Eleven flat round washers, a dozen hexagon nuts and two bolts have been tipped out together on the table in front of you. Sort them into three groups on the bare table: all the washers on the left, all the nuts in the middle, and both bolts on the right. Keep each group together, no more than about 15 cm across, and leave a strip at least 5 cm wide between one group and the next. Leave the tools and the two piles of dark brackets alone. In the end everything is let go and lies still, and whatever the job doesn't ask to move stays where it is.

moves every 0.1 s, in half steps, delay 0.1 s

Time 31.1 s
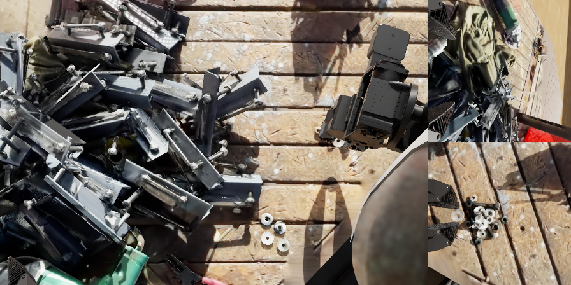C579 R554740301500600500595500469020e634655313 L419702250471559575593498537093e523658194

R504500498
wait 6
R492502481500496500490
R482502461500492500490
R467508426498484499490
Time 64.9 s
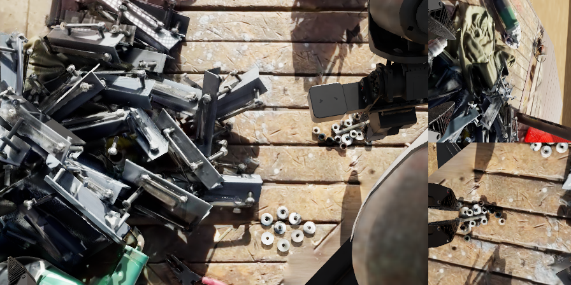C579 R566739309500600500484500599013e616637355 L419702250471559575593498537093e523658194

hold
hold
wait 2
R498524503500486500500
R498548503500472500500
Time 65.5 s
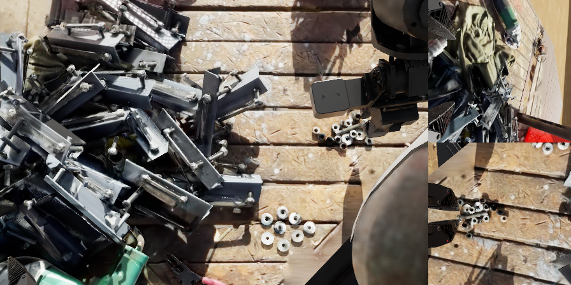C579 R566740309500600500483500598013e616637355 L419702250471559575593498537093e523658194

R497544500501482498500
R500530500
R499520502
R501514498
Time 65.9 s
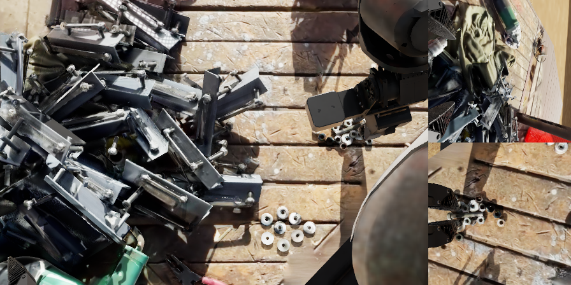C579 R566747310500600500473500596013e613639354 L419702250471559575593498537093e523658194

R501508498500500500488
R500504497499500502488
R500502497500498500493
R501502498500500500494
